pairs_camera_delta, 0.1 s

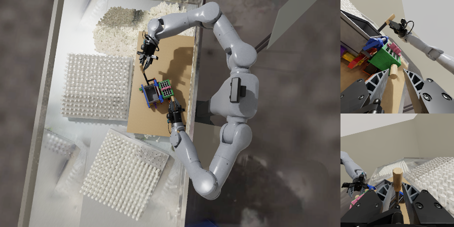R -166 -268 944, -36 93 8, -86 -36 35, 18. L 25 -87 1003, -14 -96 24, 66 -28 -70, 33. Camera 1167, 0 -7 -100

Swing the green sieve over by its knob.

R: position x=+0 y=+0 z=+0 rotation rx=+0.0 ry=+0.0 rz=+0.0 grip=-18 | L: position x=+3 y=+21 z=-4 rotation rx=-0.2 ry=-0.3 rz=+0.0 grip=+1
